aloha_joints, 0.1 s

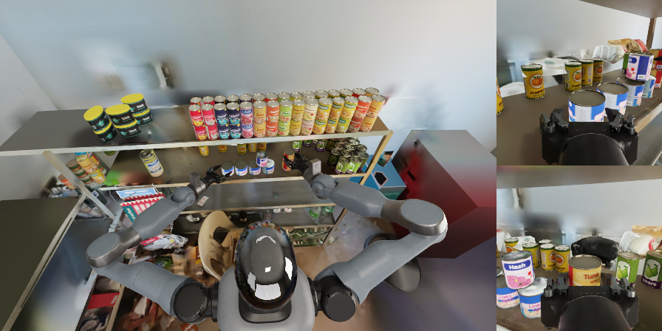R joints -106 -35 64 108 111 10 17, 670 -199 102, 91 33 -26, 35 -94 0, 59. L joints 144 24 -103 -100 -89 2 4, 654 148 35, 75 -61 -25, -63 -78 0, 77. Camera -127 27 923, 67 0 -74, -4 -100 -3
[2.505, 0.426, -1.790, -1.752, -1.556, 0.028, 0.077, 0.75, -1.849, -0.603, 1.124, 1.893, 1.945, 0.167, 0.294, 0.57]

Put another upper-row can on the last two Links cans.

[2.483, 0.340, -1.787, -1.797, -1.540, 0.058, 0.118, 0.77, -1.849, -0.603, 1.124, 1.893, 1.946, 0.167, 0.294, 0.42]
